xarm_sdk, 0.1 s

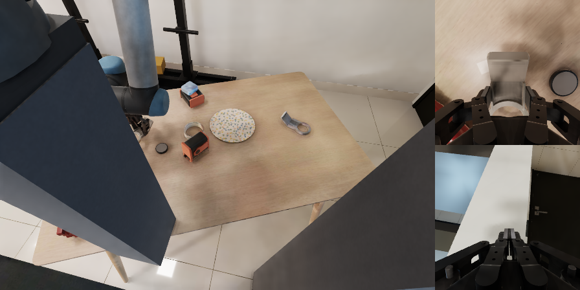R 308 -458 1055, -6 -71 -70, 98 8 -16, 1. L 364 424 60, 0 0 -100, -36 -93 0, 45. Camera -120 -1 716, 58 13 -80, 21 -98 0
right.set_servo_cartesian([308.2, -458.1, 1055.2, -167.3, 43.8, 103.3])
right.set_gripper_position(14)
left.set_servo_cartesian([364.4, 423.7, 60.4, 179.9, 0.1, -21.1])
left.set_gripper_position(448)

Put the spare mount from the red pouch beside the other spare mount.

right.set_servo_cartesian([352.5, -479.2, 1019.6, -141.9, 45.9, 131.1])
right.set_gripper_position(3)
left.set_servo_cartesian([373.0, 379.8, 123.8, 179.9, 0.0, -14.1])
left.set_gripper_position(46)
